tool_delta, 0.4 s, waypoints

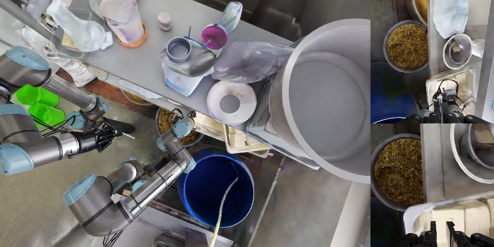R 41 986 109, 18 96 23, 43 -29 86, 18. L -275 631 16, 47 85 23, 39 -44 81, 5. Camera 1187, 0 100 9, 100 0 0

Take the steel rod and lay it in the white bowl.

R480471332507528493499 L500500500500500500495
